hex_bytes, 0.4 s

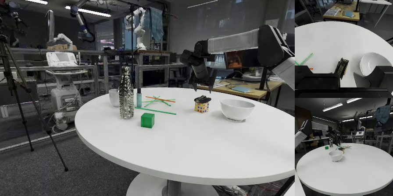R 297 172 803, 48 62 62, 80 -1 -61, 73. Camera 300, 0 26 97, 100 -2 0

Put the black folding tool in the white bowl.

7C976E9707C98B882F02B
